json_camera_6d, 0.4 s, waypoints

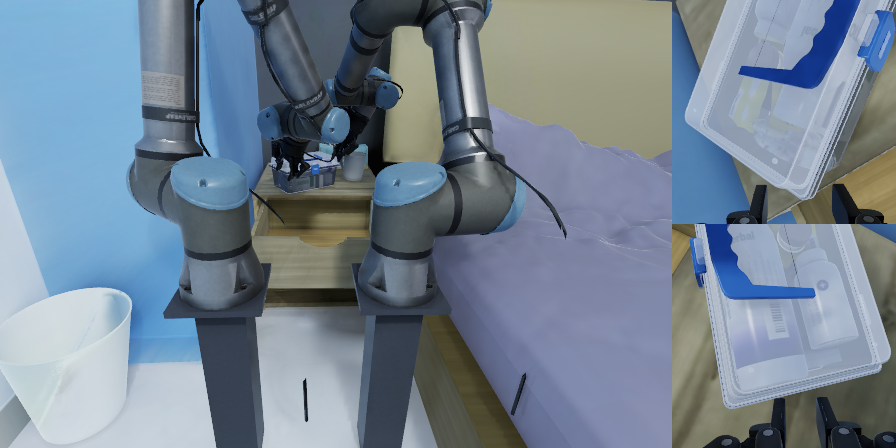R 1 -246 1261, -49 78 39, -41 -60 69, 23. L -163 -165 1103, -33 52 79, 75 66 -12, 47. Camera 375, 3 -92 -40
{"right": {"position": [0.001, -0.246, 1.261], "rotation": [-0.769, -0.181, -0.614, -0.410, -0.598, 0.689], "gripper": 0.023}, "left": {"position": [-0.163, -0.165, 1.103], "rotation": [0.579, -0.550, 0.602, 0.745, 0.656, -0.117], "gripper": 0.047}}

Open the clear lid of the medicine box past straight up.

{"right": {"position": [-0.005, -0.248, 1.254], "rotation": [-0.773, -0.182, -0.608, -0.404, -0.599, 0.692], "gripper": 0.024}, "left": {"position": [-0.156, -0.169, 1.108], "rotation": [0.584, -0.546, 0.601, 0.742, 0.659, -0.122], "gripper": 0.047}}
